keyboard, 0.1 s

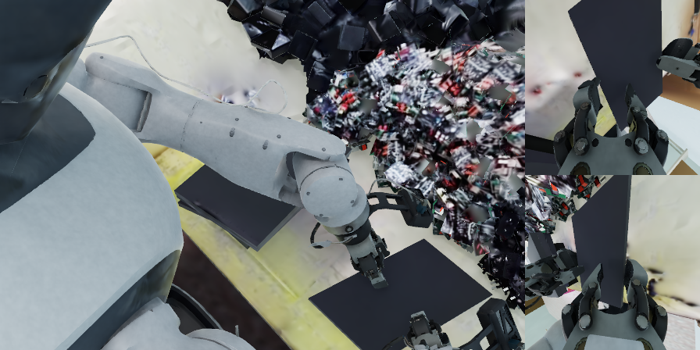R 255 891 148, 13 79 60, 43 50 -75, 38. L 190 898 240, 43 84 -33, 14 -42 -89, 40. Camera 987, 0 91 42, 100 0 0

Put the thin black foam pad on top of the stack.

R> a9 r17 w10 q1 x1 L> a10 r19 w8 q1 x1
